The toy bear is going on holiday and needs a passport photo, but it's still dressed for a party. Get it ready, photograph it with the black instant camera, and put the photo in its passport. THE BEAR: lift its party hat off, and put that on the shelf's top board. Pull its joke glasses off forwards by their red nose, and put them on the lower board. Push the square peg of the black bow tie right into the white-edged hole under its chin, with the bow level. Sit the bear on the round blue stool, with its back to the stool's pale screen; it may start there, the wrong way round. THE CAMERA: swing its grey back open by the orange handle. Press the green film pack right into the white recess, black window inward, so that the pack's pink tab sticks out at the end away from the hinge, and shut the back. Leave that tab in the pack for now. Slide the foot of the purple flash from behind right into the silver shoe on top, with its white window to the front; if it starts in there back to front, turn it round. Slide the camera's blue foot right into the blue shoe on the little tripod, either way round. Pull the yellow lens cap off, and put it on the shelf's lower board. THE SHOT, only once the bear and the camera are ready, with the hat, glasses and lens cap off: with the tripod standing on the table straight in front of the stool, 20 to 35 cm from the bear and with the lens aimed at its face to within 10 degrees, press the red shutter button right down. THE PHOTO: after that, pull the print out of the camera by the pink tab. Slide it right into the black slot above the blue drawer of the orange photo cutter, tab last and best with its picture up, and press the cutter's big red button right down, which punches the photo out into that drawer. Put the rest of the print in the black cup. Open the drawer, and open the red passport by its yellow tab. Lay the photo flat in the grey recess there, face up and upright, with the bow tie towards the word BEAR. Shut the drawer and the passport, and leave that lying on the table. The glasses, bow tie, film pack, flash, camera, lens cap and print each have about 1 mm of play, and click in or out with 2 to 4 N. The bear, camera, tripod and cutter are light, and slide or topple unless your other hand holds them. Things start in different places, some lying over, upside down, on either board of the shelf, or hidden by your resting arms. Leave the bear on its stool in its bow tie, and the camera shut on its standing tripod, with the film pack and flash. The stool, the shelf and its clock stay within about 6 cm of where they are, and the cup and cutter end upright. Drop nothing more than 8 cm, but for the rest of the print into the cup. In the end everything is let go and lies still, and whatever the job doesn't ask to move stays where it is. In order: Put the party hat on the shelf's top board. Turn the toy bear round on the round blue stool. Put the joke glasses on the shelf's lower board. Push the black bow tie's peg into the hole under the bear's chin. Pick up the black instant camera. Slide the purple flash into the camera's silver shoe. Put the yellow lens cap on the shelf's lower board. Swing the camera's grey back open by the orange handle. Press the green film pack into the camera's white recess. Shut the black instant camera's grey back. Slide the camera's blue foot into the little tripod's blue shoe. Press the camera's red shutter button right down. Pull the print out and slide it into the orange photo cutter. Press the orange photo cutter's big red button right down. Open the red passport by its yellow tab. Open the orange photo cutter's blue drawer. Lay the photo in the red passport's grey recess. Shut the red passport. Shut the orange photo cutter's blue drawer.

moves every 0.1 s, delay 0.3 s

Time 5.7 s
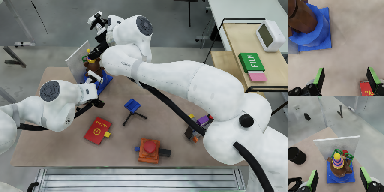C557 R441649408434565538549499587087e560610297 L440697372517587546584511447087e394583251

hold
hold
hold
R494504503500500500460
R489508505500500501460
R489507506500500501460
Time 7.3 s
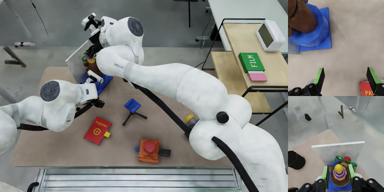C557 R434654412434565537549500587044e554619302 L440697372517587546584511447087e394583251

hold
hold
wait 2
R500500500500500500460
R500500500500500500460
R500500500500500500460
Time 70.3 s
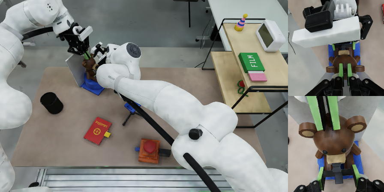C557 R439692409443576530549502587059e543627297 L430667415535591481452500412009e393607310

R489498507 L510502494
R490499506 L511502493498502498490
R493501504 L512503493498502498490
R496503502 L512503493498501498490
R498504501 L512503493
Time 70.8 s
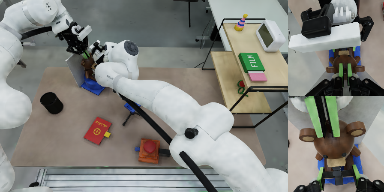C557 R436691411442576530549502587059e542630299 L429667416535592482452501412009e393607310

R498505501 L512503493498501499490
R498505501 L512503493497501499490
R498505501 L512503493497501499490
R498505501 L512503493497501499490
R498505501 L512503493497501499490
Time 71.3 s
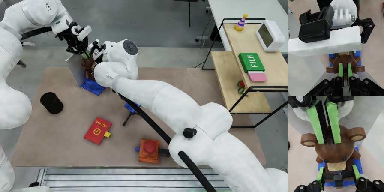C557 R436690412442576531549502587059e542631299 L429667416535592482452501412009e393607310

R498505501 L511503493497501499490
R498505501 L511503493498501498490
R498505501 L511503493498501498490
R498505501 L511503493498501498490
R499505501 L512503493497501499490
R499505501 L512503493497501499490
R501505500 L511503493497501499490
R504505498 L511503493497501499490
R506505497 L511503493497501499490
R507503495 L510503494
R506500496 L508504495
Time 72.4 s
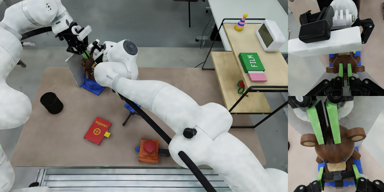C557 R436691412442575531549502587059e542631299 L429667415535592482452501412010e393607310

R504499498 L507504496
R502500500 L507504496
L507504496
L507504496
L507504496
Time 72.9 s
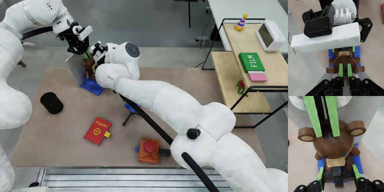C557 R438692410442575531549502587059e543628297 L430667415535592481451500413009e393607310

L507504496
L507504496
L507504496
L507504496
L507504496
L507504496
L507504496
L507504496
R500499499504500507490 L507504496
R501499499508500514490 L507504496
R504501498510500517490 L507504496
R505500497510499517490 L506504496
R502497499509498515490 L506504496
R502498498506499511490 L507504496
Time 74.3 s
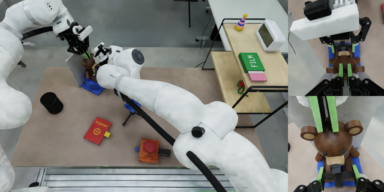C557 R439692410432563538549501587059e546626299 L430667415535591481451500413009e393607310

R501499498505499510490 L506504496
R499498497505500508490 L506504496
R500498500504501505490 L506504496
R501499500 L506504496
R498498497 L506504496
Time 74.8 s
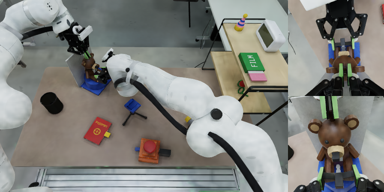C557 R439691410421544543548500588059e553624305 L430667415535591481451500413009e393607310

R499499498 L506504496
L506504496
L506504496
L506504496
L506504496
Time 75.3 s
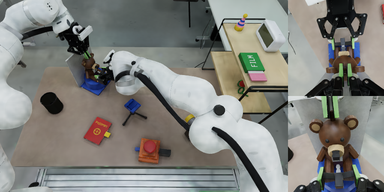C557 R440691410421542544548499588059e555625307 L430667415535591481451500413009e393607310

L506504496
L506504496
L506504496
L506504496
L506504496
R494500503 L506504496
R489499506 L506504496
R489500506 L506504496
R493501505 L506504496
R498501503 L506504496
R498500502 L507504496
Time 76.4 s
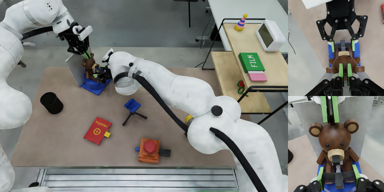C557 R437691411421543544548499588059e554627307 L430667415535591481451500413009e393607310

R497500500 L507504496
R496500500 L507504496
R496499500 L507504496
R496498500 L507504496
R496498500 L507504496
R497498501 L507504496
R497499502 L507504496
R497499502 L507504496
R493499503 L507504496
R491499504 L507504496
R490499504 L507504496
R489499504 L509503495
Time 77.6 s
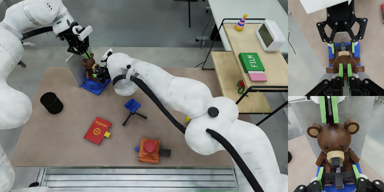C557 R437691412421543544548499588059e552628306 L430667415535591481452500413010e393607310

R488499504 L510503494
R487499505 L511504494
R489500504 L512504493498502498490
R492502502 L512504493498502498490
R495503500 L512504493498501498490
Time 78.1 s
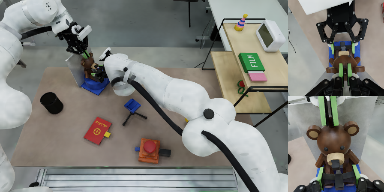C557 R434690413421543544549499587059e550630306 L429667416535592481452501412010e393607310

R496504500 L512504493
R496504500 L512504493497501499490
R496504500 L512504493497501499490
R496504500 L512504493497501499490
R496504500 L511504493497501499490
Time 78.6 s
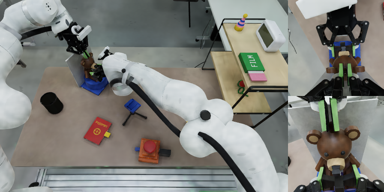C557 R433690414421543544549499587059e549631306 L429667416535592482452501412010e393607310

R496504500 L511504493497501499490
R496504500 L511504493497501499490
R496504500 L511504493497501499490
R496504500 L511504493498501499490
R496504500 L511504493498501499490
R496504500 L511504493497501499490
R496504500 L511504493497501499490
R496504500 L511504493497501499490
R496504500 L511504493497501499490
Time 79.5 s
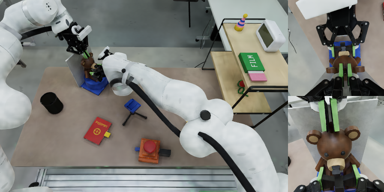C557 R433690414421543544549499587059e549631306 L429667415535592482452501412010e393607310

R496504500 L511504493497501499490
R499504498 L511504493497501499490
R502504497 L511504493497501499490
R504505496 L511504493498501499490
R506503495 L510505494
R504499497 L507505495
R502499499 L506506496
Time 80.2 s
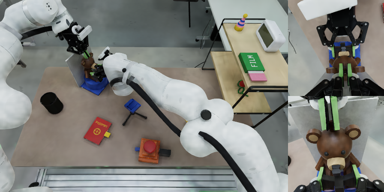C557 R434691413421543544548499588059e550631306 L430666415535592481451501413010e393607310

R500501500 L506506496
L506506496
L506506496
L506506496
L506506496
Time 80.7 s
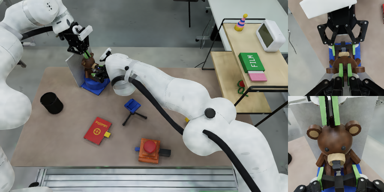C557 R435691412421543544548499588059e551629306 L430666415535592481452501413010e393607309

L506506496
L506506496
L506506496
L506506496
L506506496
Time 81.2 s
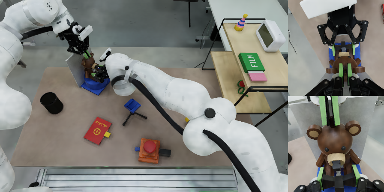C557 R435691412421543544548499588059e552630307 L430666415535592481452501413010e393607309

L506506496
L506506496
R500499499503500506490 L506506496
R501500499505500509490 L506506496
R503498501505501510490 L506506496
R504496502506501511490 L506506496
R501495497507500513490 L506506496
R503498497507500514490 L506506496
R507499500507500513490 L506506496
R505498498507500513490e501490495 L506506496
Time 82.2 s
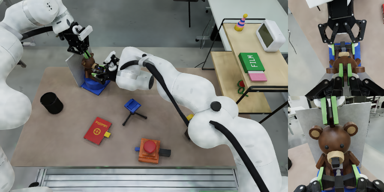C557 R435690412415523547549500587059e556630311 L430666415535592481452501413010e393607309

R502497495507500513490e495492492 L506506496
R501498495504500507490 L506506496
R502501497 L506506496
R502499501 L506506496
L506506496
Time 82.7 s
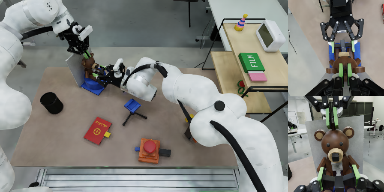C557 R436689411413499549549499587059e559628311 L430666415535592481452501413010e393607309

R500501498 L506506496
L506506496
L506506496
L506506496
L506506496
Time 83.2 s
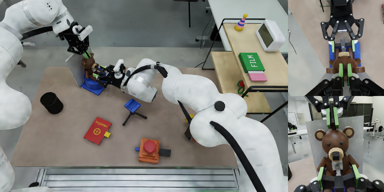C557 R437689412413500549549500587059e559628311 L430666415535592481452501413010e393607309

L506506496
L506506496
L506506496
L506506496
R501500500499498498490 L505505497497499497490
R502500500499497496490 L504504497497497495490
R503499501498496496490 L503504498497496494490
R502499501498496496490e492495491 L503502499498496495490
R502501500498496495490e490496490 L504501499498497496490
R500499499499496495490 L504500500498497495490
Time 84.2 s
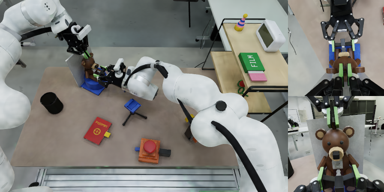C557 R438688411411504546546499589059e559627310 L429667415540589481455501411010e392607309

R499499499499498497490 L504501500499498497490
R502501503 L504502500
L505501499
R498501499 L505501499
L504501499
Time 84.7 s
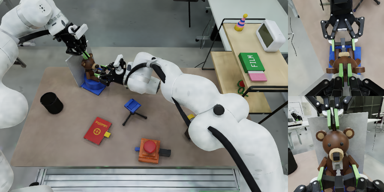C557 R439689412410511542542499591059e557625308 L429667415546587481459501409010e390607309

L504501499
L504501499
L504501499
L504501499
L504501499
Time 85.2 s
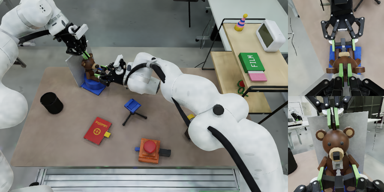C557 R439689411410511542542499591059e557626308 L429667415546587481459501409010e391607309

L504501499
L504501499
L504501499
L504501499
L504501499
R496500501 L504501499
R492499503500500501490 L504501499
R493500503 L504501499
R495501502 L504501499
R496500502500501500490 L504501499
R494499502 L504501499
R494501502 L504501499
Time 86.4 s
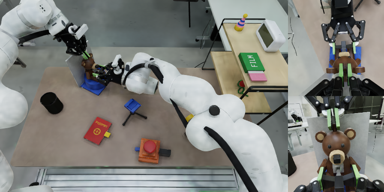C557 R436689412410509542542499591059e555628309 L429667415546587481459501409009e391607309

R496501503e492505496 L504501499
R496500503e492504496 L504501499
R497499501 L504501499
L504501499
L505501499
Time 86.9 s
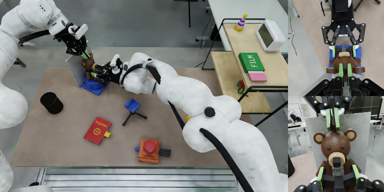C557 R433689413410509542542499591059e553630308 L429667415546587481459501409009e391607309

L505501499
L505501499
L505501499
L505501499
L505501499
L505501499
L505501499
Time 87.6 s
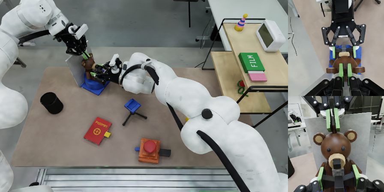C557 R433689413410509542542499591059e552631308 L429668415546587481459502409009e391607309

L505501499
L505501499
L505501499
R497500500 L505501499
R495500501 L505501499
R493500503 L505501499
R493500503 L505501499
R493500503 L505501499
R493500503 L505501499
R495500502 L505501499
R497500501 L505501499
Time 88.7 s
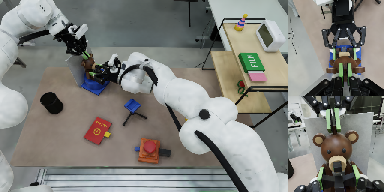C557 R431689414410509542542499591059e551632308 L429668415546587481459502409009e391607309

R498500501 L506500498
R498500501 L506500498
R498500501 L506500498
R498500501 L506500498
R498500501 L506500498
R498500501 L506500498
R498500501 L506500498
R498500501 L506500498
R498500501 L506500498
R498500501 L506500497
R498500501 L506500497
R498500501500500501518 L506500497499500499540
R498500501500500501518 L506500497499500499540
R498500501501500500518 L506500498499500499540
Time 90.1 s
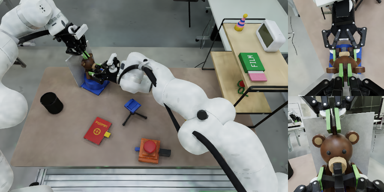C557 R430689415410510542542499591059e550634308 L429668416545587482460502409010e391607309

R500500500500500500512 L502497500500500500540
L501496500500500500540
L501498499500500500536
L501499499500500500528
L500499500500500500519
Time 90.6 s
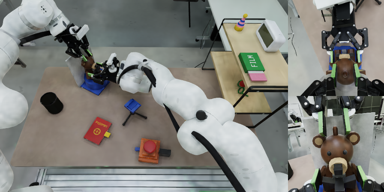C557 R430689415410509542542499591077e550634308 L430668415546587481460501409045e391607309

L500499500500500500510
hold
hold
hold
hold
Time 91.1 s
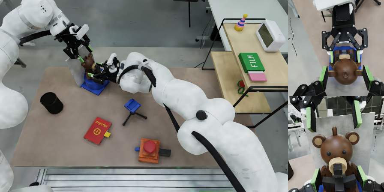C557 R430689415410509542542499591077e551632308 L430668415546587481460501409073e390607309

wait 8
R514499494 L493488503
R527498489 L486475505
R524497490 L487478504
R522491496499499499500 L500488498497497499500
R522489500497498498500 L512495495495495499500
R525488501497498498500 L511492495496496499500
R526484504496497498500 L514494491495494499500
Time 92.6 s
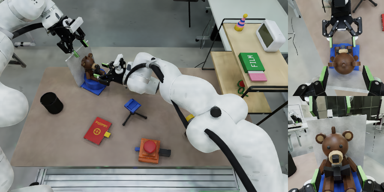C557 R439687412410509542542499591077e557624307 L426660416546586480461500408073e390608311

R522486505495496497500 L521500487493492499500
R526480509494496496500 L528503483492491499500
R518485507496498498500 L517501491496494499500
R516489501496498498500 L516500491496494499500
R519487501495498497500 L519501488494492499500
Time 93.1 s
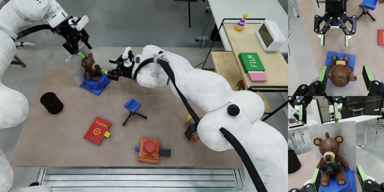C557 R453678415409515538539505592077e563615305 L436659410550583476473489404073e391607309

R529476505494498495500 L528502483492491498500
R519482503496499497500 L517501490496494499500
R515490498496499497500 L514501491496494499500
R519488497496500496500 L519501489494492499500
R530475500495501494500 L528501484492491498500
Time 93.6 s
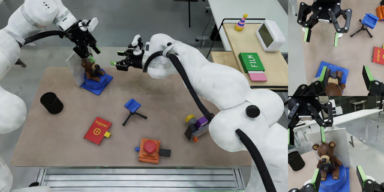C557 R463668417409522534537510592077e569608301 L446659404554580474484480403073e394602304

R519481498496501496500 L518501490496494499500
R515490496496501496500 L515500491496494499500
R519488496496502495500 L519500489494492499500
R529475495496503494500 L527500484492491498500
R518480495497502497500 L517501490496494499500
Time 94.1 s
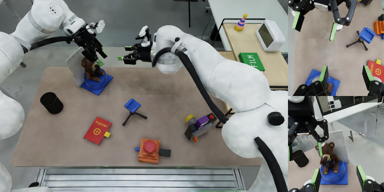C557 R472661415410530533539514591077e574601295 L455659399559576473496469405073e396599300

R515489494497502496500 L515500491496494499500
R519489494496503495500 L519499489493492499500
R527475491496505494500 L527500485492491499500
R517481491498503496500 L517500491496494499500
R515489491497503496500 L515499491496494499500
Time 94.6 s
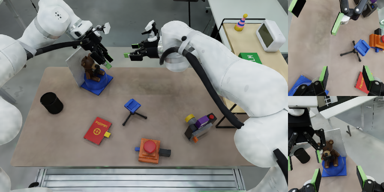C557 R483652413415538535544517588077e578595287 L466659392564572471507457410073e397596296

R518488492497505496500 L518499488493492499500
R526474487497506495500 L527500484493491499500
R516481488498503497500 L517500490496494499500
R514489490498504496500 L514500491496493499500
R517488490498506496500 L518500490493491499500
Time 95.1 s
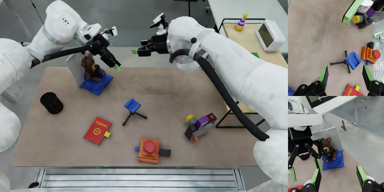C557 R494640406420545540551518584077e584589277 L477658385568568471518447417073e399594292

R523475483498507495500 L527501484493490499500
R515481486499504498500 L518500489496494499500
R515489489498504497500 L514501491496494499500
R516489488498506497500 L517502490493492499500
R521476480499507496500 L527503485493491499500
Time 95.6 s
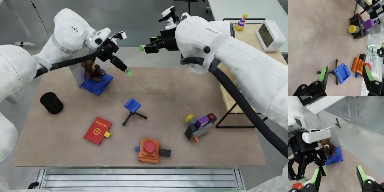C557 R502631399426550544558517579077e591585264 L488658379572564474527439426073e402591286

R514482485500504498500 L517501490496494499500
R514488489499505497500 L514501492496493499500
R517486489498506497500 L517502491493491499500
R522475480499507496500 L526504484493490499500
R515483484499504497500 L517503489496494499500
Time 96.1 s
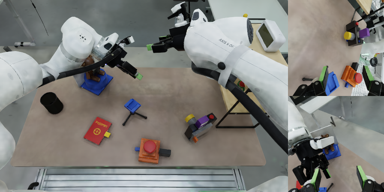C557 R510625392432555548565517574077e597583253 L496658374576560476535431437073e403590282

R505497497499503498500 L515504490495493499500
R498503505 L522505488492490498500
R499499504 L526506485493490499500
R500497501 L525508485493490499500
R500498502 L523509487492490499500
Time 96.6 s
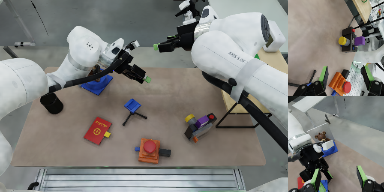C557 R515619387437558552571515569077e599583246 L508660367580556479541422453073e405588278

L522512488493491499500
L524515487494491499500
L522516489493490499500
L521518488493491499500
L523519488494492499500
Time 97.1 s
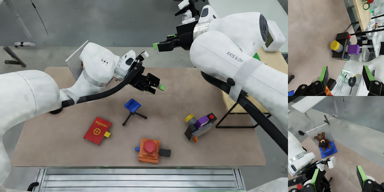C557 R515618387437558552571515569077e599583246 L521664360584552485547417471073e408588276

L521520490493491499500
L521524489493491499500
L521524489494491499500
L520525490494492499500
L520528490494492499500
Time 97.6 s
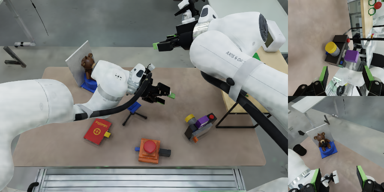C557 R515618387437558552571515569077e599583247 L533675352586549491548413490073e411589278

L512518495497495499500
L512515496497494500500
L515519493495492500500
L521528488494492500500
L514520494497495499500
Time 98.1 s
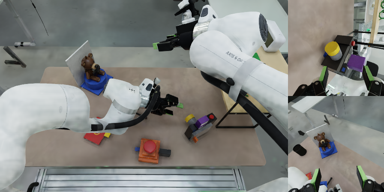C557 R515618387437558552571515569077e599583247 L542684348588547496547412504073e416593283

L508511500498496499500
L507511498497495500500
L510515493497496500500
L508512497498496500500
L504509500499497500500
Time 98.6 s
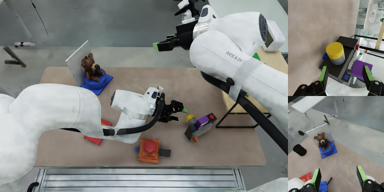C557 R515618387437558552571515569077e599583247 L549693343589546500545412516073e420596288

L503508499499498501500
L504507497499498501500
L503507499499497500500
L503507499
L503508499499498501500
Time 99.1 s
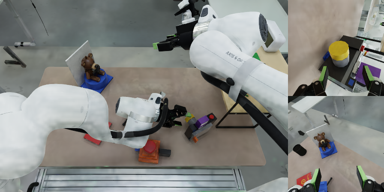C557 R515618387437558552571515569077e599583247 L553697341589546502544413521073e423599290

L500505501
L499503501
L498502500
L498502500
L498502500
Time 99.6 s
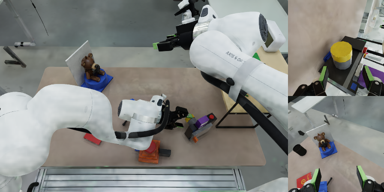C557 R515618387437558552571515569077e599583247 L555699340589546504544413524073e425600292

L497502501
L498501500
hold
hold
hold
hold
